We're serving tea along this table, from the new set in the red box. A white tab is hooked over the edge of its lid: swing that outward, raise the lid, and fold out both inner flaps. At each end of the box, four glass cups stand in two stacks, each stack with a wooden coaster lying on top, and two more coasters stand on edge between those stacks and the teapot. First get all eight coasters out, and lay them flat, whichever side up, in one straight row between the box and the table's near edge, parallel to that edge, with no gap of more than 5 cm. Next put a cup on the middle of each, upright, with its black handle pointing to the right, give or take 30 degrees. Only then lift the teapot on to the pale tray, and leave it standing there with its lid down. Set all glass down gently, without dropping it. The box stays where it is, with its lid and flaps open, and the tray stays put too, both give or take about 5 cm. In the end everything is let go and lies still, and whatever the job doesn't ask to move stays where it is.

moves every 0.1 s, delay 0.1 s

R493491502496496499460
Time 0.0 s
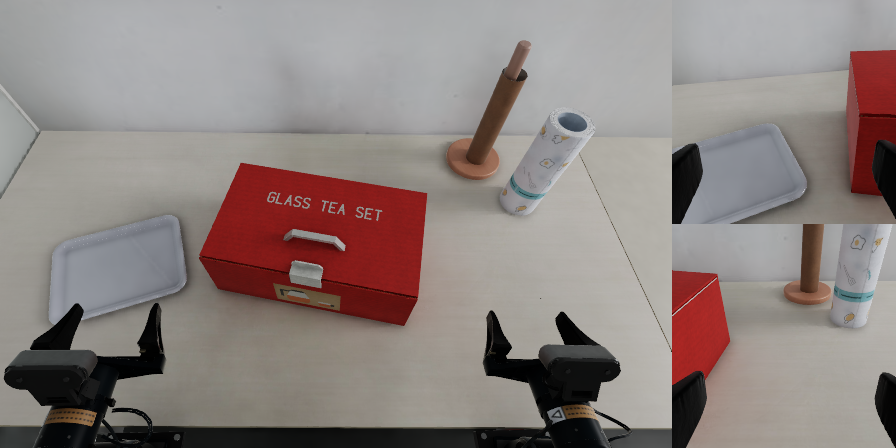C557 R574642295504525597600501496101 L424635298496517598599511502100

R485482503491491498460
R477472508487486496460
R472467512485483494460
R465467518482481491460
R461468523481479489463
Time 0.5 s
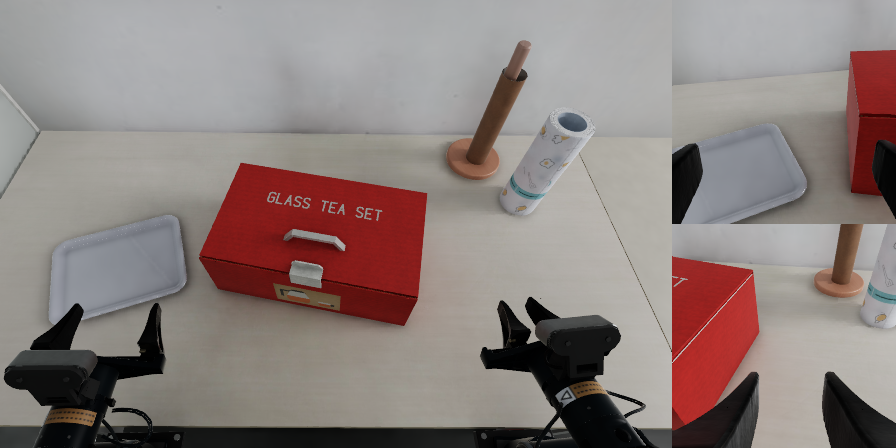C557 R566633298490540591599499511029 L424635298496517598599511502100

R453473529481478486479
R447477532481478485500
R439486534481479484500
R434493535482479483500
R428504531484480482500
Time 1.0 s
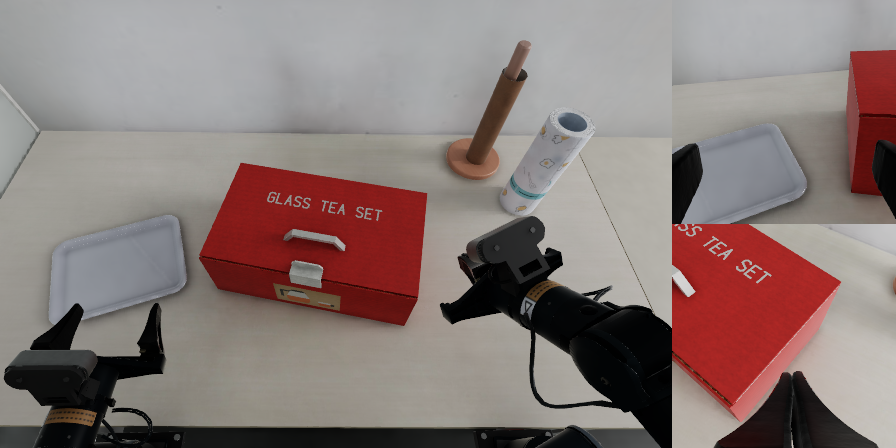C557 R547623309474564572591490541000 L424635298496517598599511502100

R425511526485480481500
R426520518488482481500
R428524513490484482500
R437526506492486484500
R444526502494488486500
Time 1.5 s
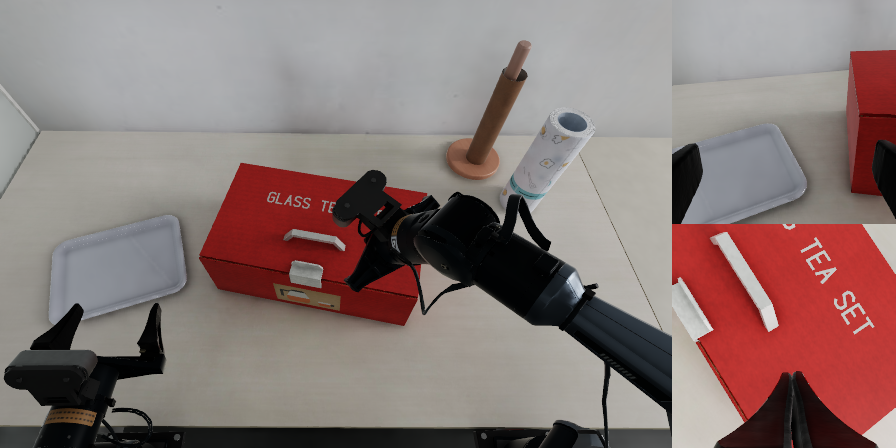C557 R513630321477586546569481570000 L424635298496517598599511502100

R467517500496493491500
R486508501499497495500
R498501502
R501498502
R500498502
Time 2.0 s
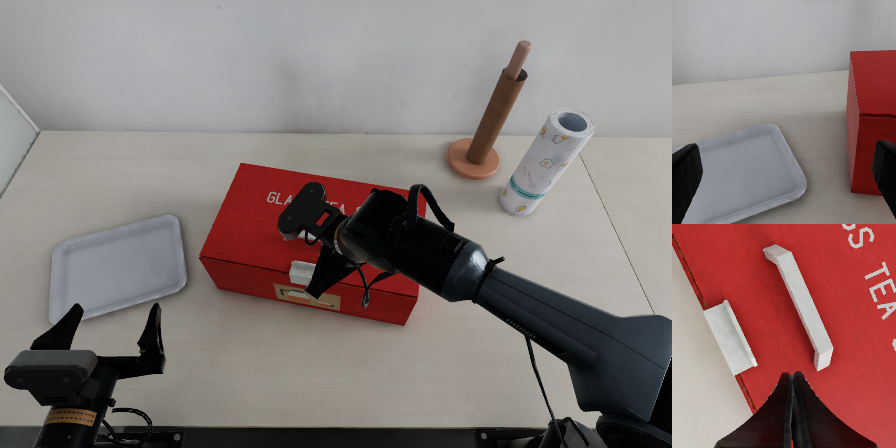C557 R502636321481590539561479577000 L424635298496517598599511502100

hold
hold
hold
R490509506497500498500 L506498504495503499460
R479518511495500497500 L511496509489506497460
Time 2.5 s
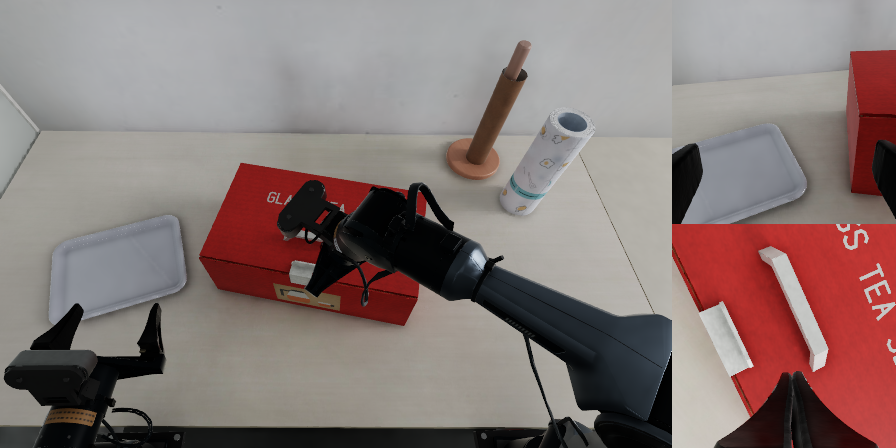C557 R501635322482590540561478576000 L424635298496518598599511502093

R475523513495499496500 L520494517483509496460
R476525510494499497500 L526492522480512495460
R482523505496499498500 L533496528478512496460
R487521501 L538501532476513497464
R493514499 L542509534476511498480
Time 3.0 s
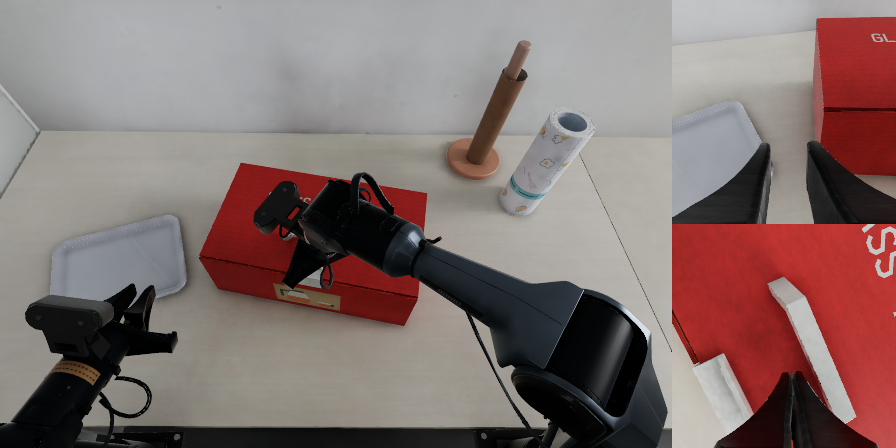C557 R494644327487593535560479577000 L432634305508540591599507488021

R495506500 L543514535476510500500
R495502492 L540517530479508502500
R494502483 L538518526482508503500
R494502477 L525512515489505501500
R493500474 L513506507495502500500
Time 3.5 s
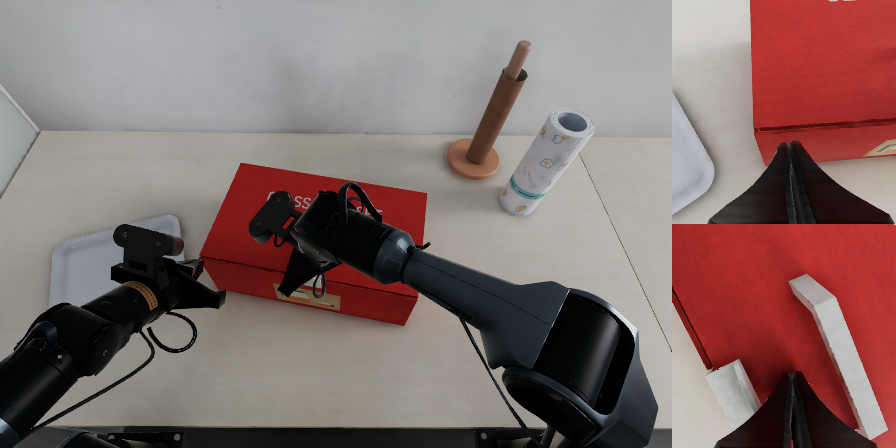C557 R492647324488593534560479578000 L449641318519569569596501472000

R493502472 L505501501
R494503473 L504498500
R496502483 L503498501
R498500492 L503498501
R499499497 L502499501
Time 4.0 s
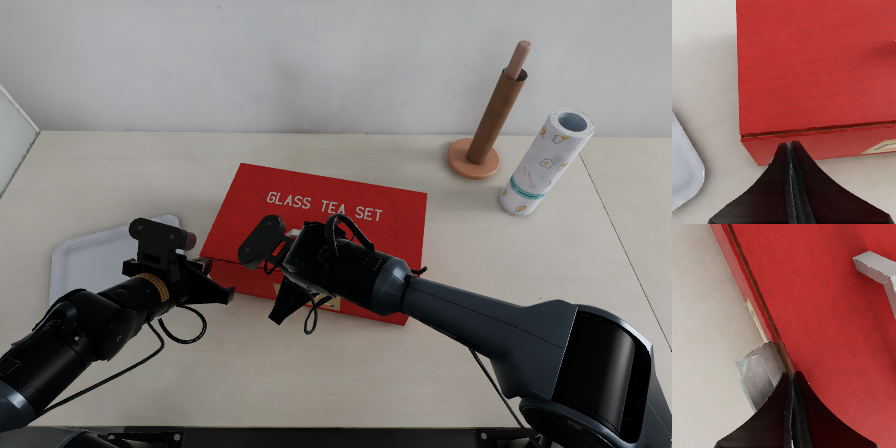C557 R489648315488593534559479578000 L451643319520571567596501471000

R499499498 L502499500
R500498498
hold
hold
hold
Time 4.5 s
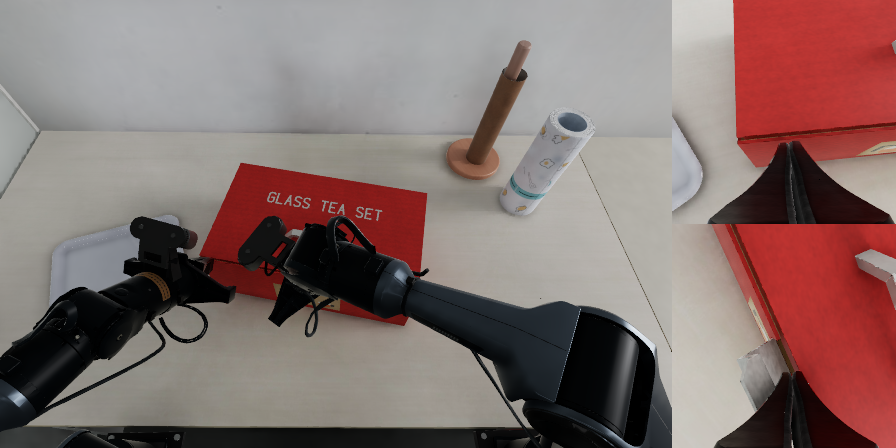C557 R489648314488593534559480578000 L451642319520572567596501471000

hold
R503490504500494505532
R507480508500489508532
R512475520500481513522
R516474529499477516500
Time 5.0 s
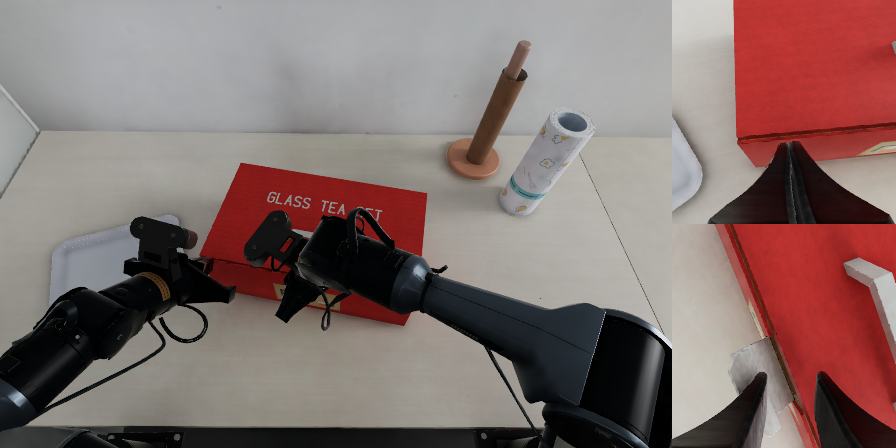C557 R490645315482592534557482580028 L451642319520572567596501471000

R517482538500476517500
R516489542500476516500
R509498533501481512500
R501505524501486509500
R494512512499492505500
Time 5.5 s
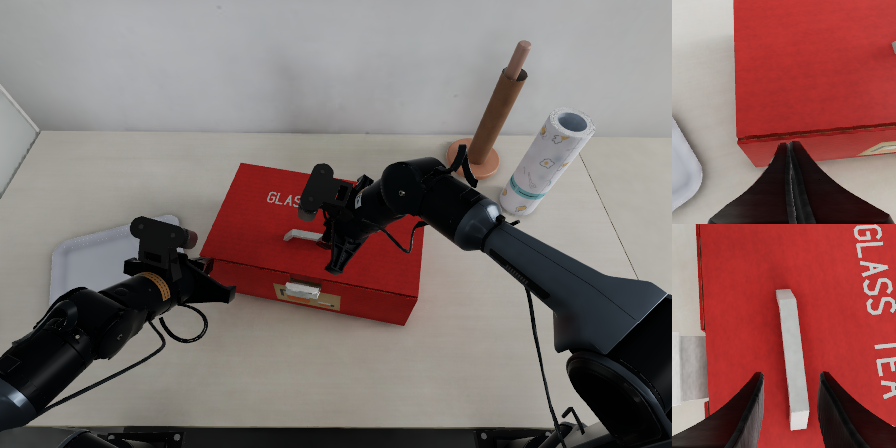C557 R498639330452585523532493594031 L451642319520572567596501471000

R489515506499496503500
R487516505
R487517505
R491513503
R494509501
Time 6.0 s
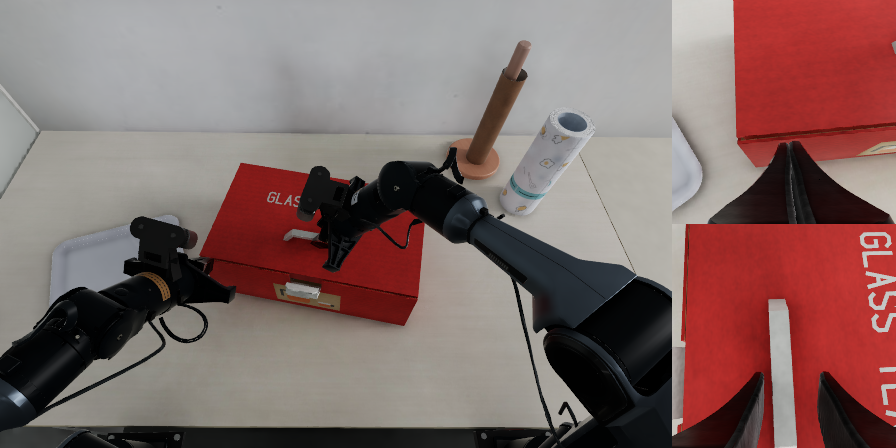C557 R495644333449583521529494596031 L451642319520572567596501471000

R497506500
R498504500
R498504500
R498504500
R499503500
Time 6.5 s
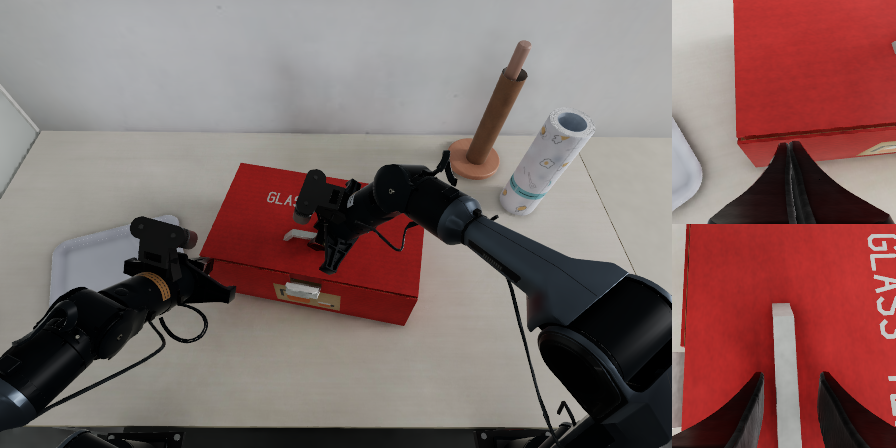C557 R494645333448583520528494596031 L451642319520572567596501471000

R499502500
hold
hold
hold
R500500500500500500477
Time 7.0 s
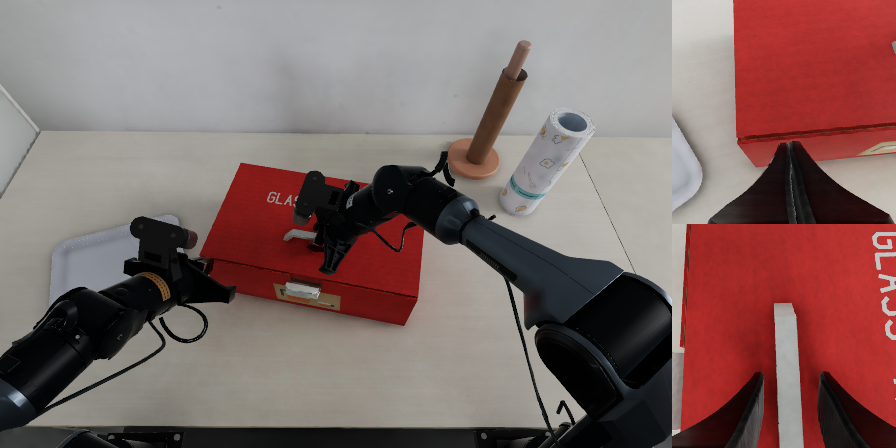C557 R494646333448583519528495596031 L451642319520572567596501471000

R500500500500500500477
R500500500500500500489
R501499502
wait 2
R501491503501500501505
R501483505502500503500
R501476508502501504500
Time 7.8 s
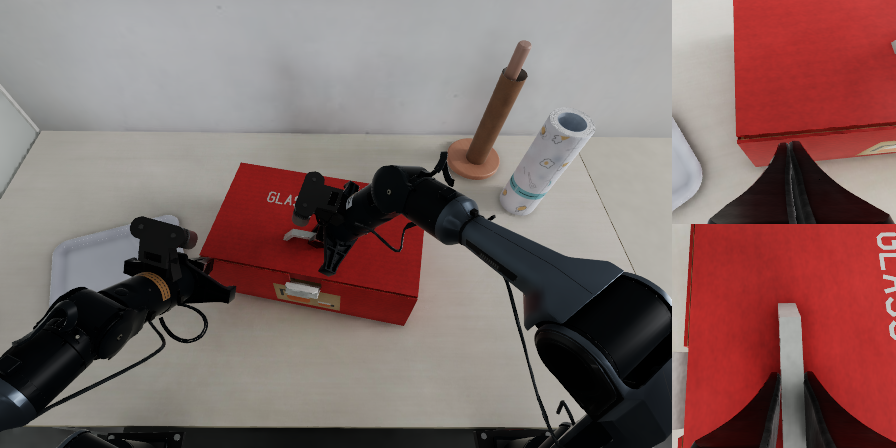C557 R494646332448583519527495596013 L451642319520572567596501471000

R502469510503501505500
R503463513504501506500
R503459516505502507500
R503458518506502507500 L502499507
R504458520507503507500 L504498514
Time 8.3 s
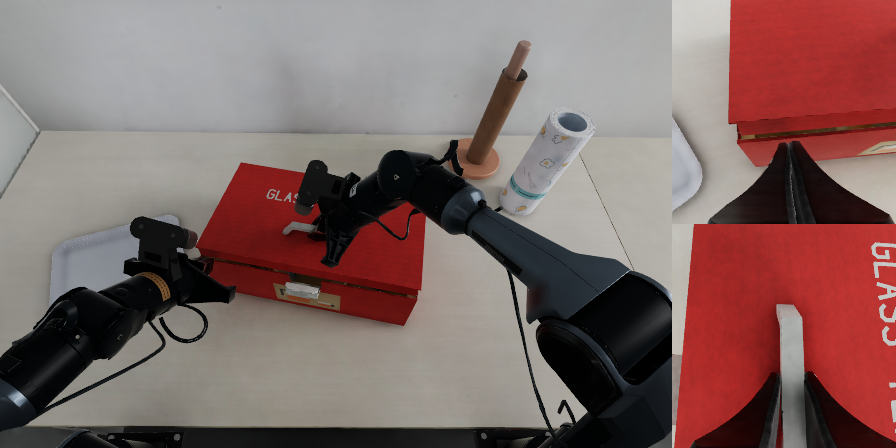C557 R494642333446582516525498597013 L451642319520572567596501471000

R504464519507504506500 L506496520
R503471516506504505500 L506495522
R503476515506504505500 L506494522
R503478514506504504500 L505493522
R502480512506504504514 L504492517503500500500
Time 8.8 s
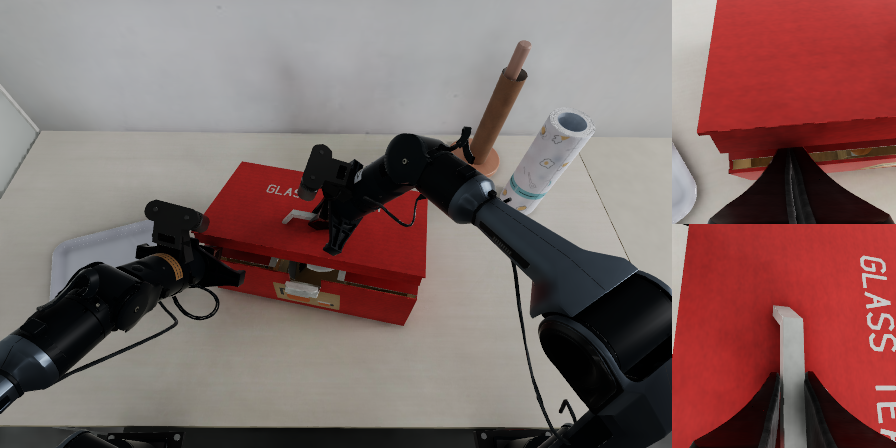C557 R494636336443580517525498597014 L454643326519574564596500471000

R502482510505503503514 L502491512504500499500
R501487507504502502509 L500492508504500499500
R500496500 L500495505503500500500
R500501498 L499496504
R500502498 L499497504
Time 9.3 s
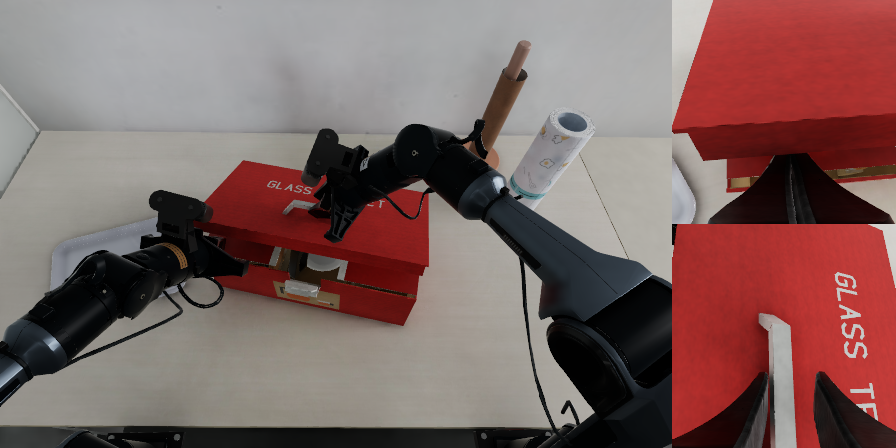C557 R495630339441577524529493595027 L455642329520573565596500471000

R511497493501503503500 L499497503
R523492488502506506500 L499498502
R532489479502510507500
R533489472501512506500
R533491455496519502500 L501485506502501500500
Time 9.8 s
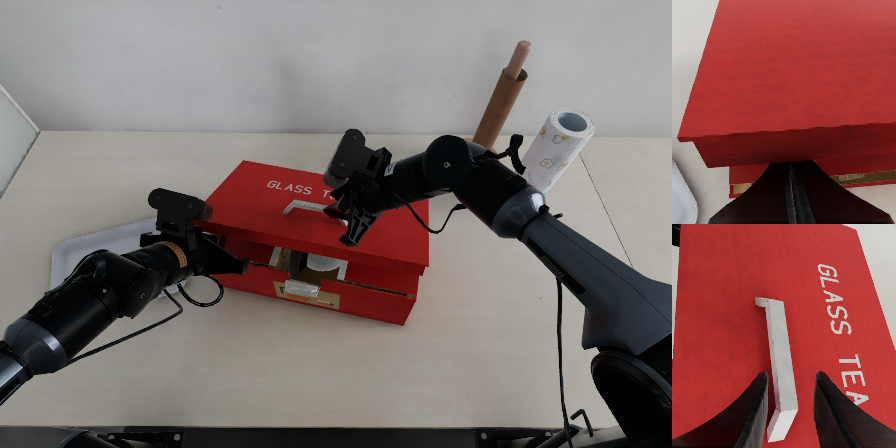C557 R503626336439572533539491592027 L455641329520572566596500471000

R533493442491526499500 L502470511503501499500
R535495433487532496500 L504458518504501499500
R536496430486534495500 L506452523504500498500
R531503445485533497500 L507453529504500498500
R527513459484530499500 L508453533504500498500
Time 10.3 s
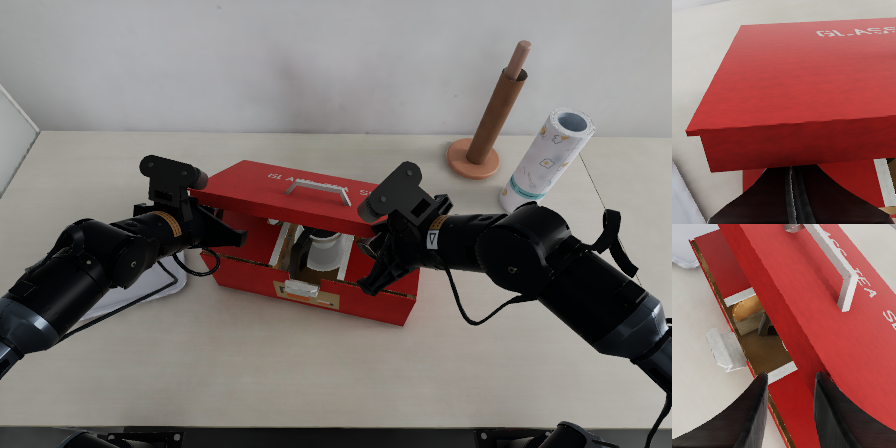C557 R515617313453574548571499570027 L456627337521568570595501470000

R517519479485526503500 L509459538504500498500
R510521491486524506500 L510465540504500498500
R505522497487522508500 L510472544505500498500
R502522499488521509500 L511476546505500497500
R500521501488521510500 L512483550503501498500
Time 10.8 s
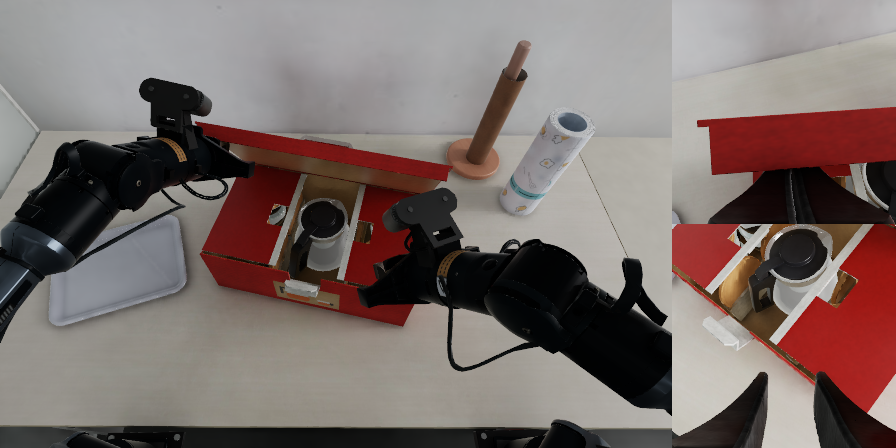C557 R520620306463579550591518537027 L460610355522561576596502471000

R500521502489521510500 L513487552502501498500
R500522502488521510500 L513495553
R500523502488521510500 L513501552
R499523502488521510500 L512509552
R499523502488521509500 L512516550497500500500
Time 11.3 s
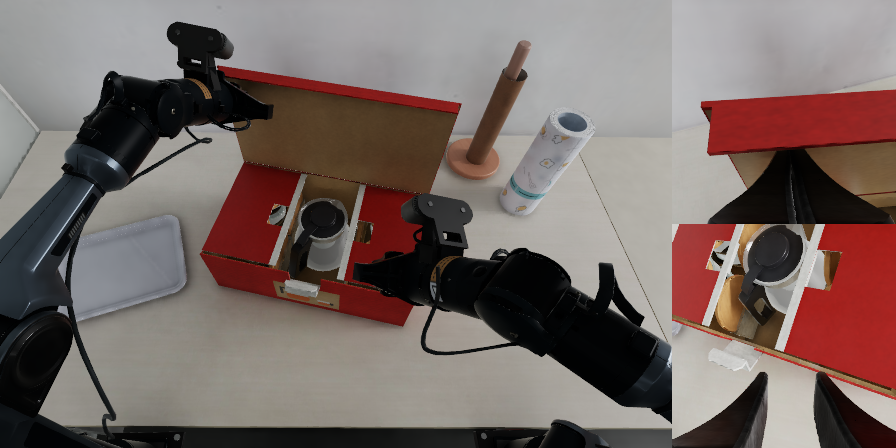C557 R519624307463578551591540504027 L466606380524557579596501471000

R500522501490518507500 L511525548495500501500
R501520501491514505500 L511531545493500501500
R501517499494508502500 L510539540492500501500
R501514498496503499500 L508544535492501501500
R501513497497500497500 L506543526493501501500
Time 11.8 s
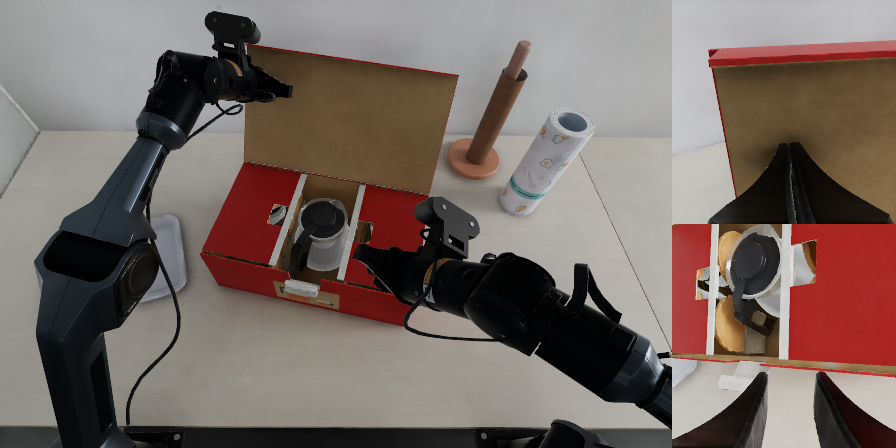C557 R518627309464578552584551480027 L471616399523559577596501471000

R502513497497499496500 L505540519494501501500
R502513497497499496500 L504525509496501500500
R501513497498499496500 L503511502
R501511497498499496500 L502501497
R501507498499499497500 L502496496
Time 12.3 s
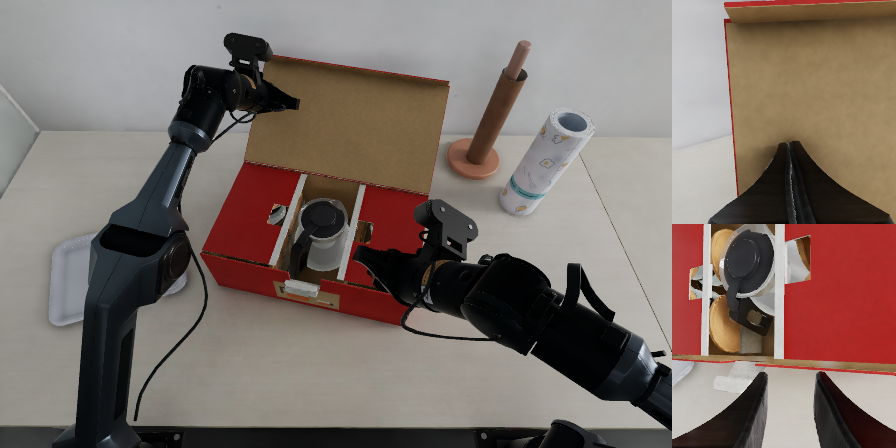C557 R519630308466579551584550478027 L472631408522564573596501471000

R501503499 L502496496
R502502499 L502496496
R501501499 L502497497
L501496497
L501496498
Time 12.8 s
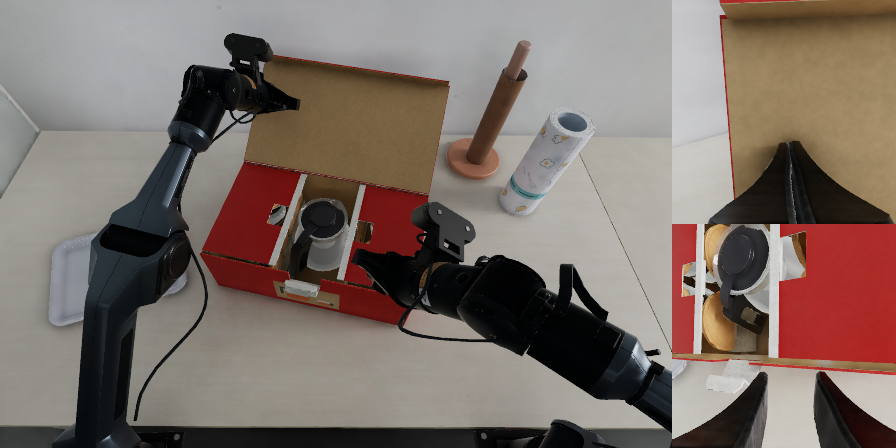C557 R519631308466580550584549479027 L472631408522565573595500470000

L500497499
hold
hold
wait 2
R499500507 L502503485495500498527
R498500514499500501500 L503505470490501495527
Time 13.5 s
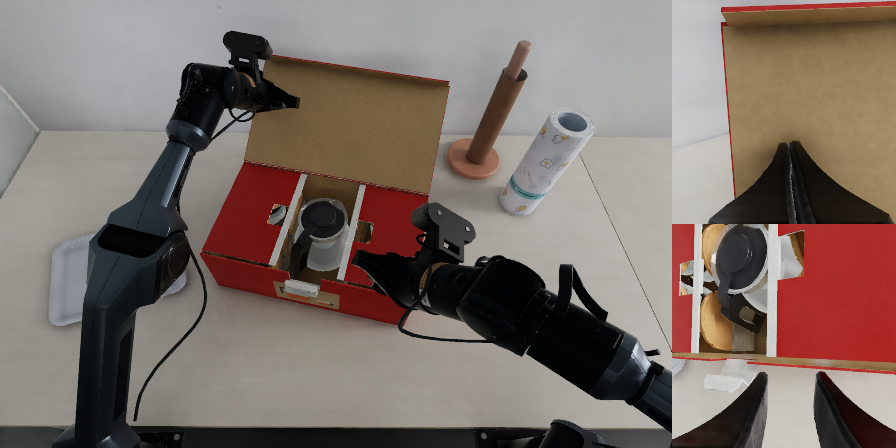C557 R519631308467580550585548479027 L472630407523565572595500470005

R495501524 L506506450485503491518
R492500532499499502500 L509504438482504489500
R490502538499499503500 L509505431480504487500
R489504542500499504500 L509508428479504487500
R489508542500499504500 L508515427478503487500
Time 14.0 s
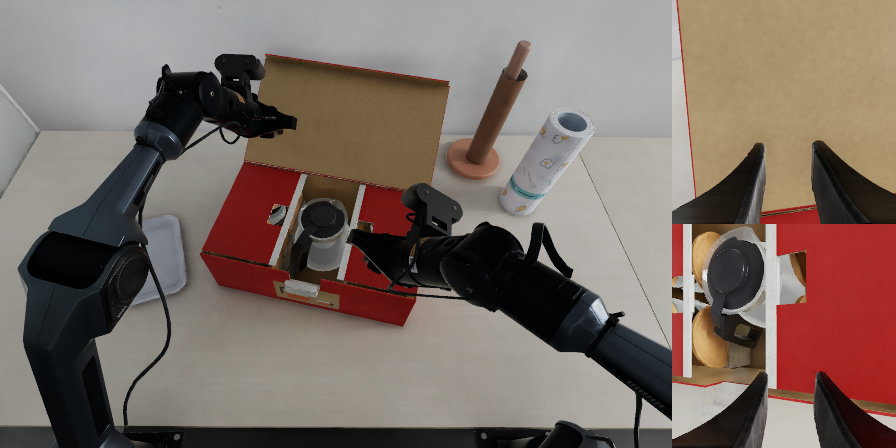C557 R518634318468583546586546477027 L474631383534577554593481469027

R490510542501499504500 L508521427478502487500
R491511537502500504500 L508526430479501487500
R492511533502501504500 L508529433480501487500
R494507526503501504500 L507525446484501489500
R495504521503501503500 L506520458488500492500
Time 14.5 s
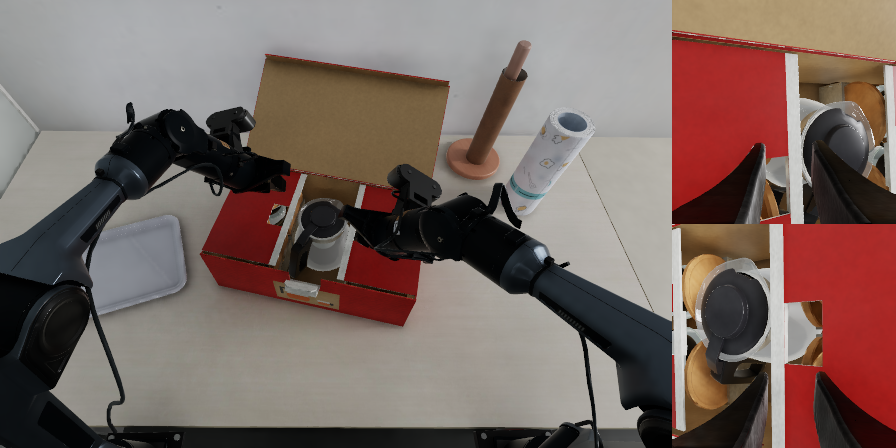C557 R515642331466584543585547476027 L477639354549582529587456477027

R496498515503501503500 L503511477493500495500
R497495510503501503500 L501505490497500498500
R498493508503501503500 L500502498
R498493507503501503500 L500502499
R499493507503501502500 L500503499
